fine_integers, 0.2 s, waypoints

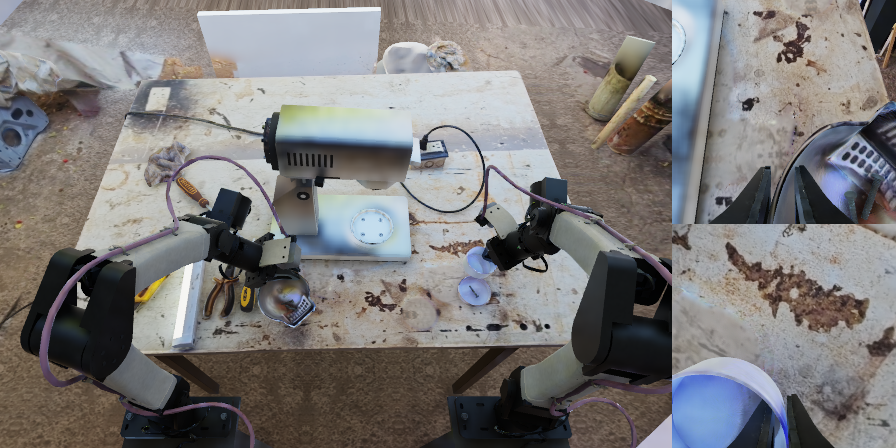R 316 -320 83, 28 26 -92, 51 -85 -9, 6. L 263 102 108, -2 -74 -67, -100 6 -4, 12. Camera -107 -3 856, 55 2 -84, 0 -100 -2
31638,-32037,8266,-28101,-7534,-5154,589,26281,10207,10812,16626,-17928,7773,1180

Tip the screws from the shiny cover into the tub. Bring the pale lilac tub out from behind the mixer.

31224,-29850,8535,-28631,-7325,-5399,0,26292,10204,10823,16614,-17943,7783,0
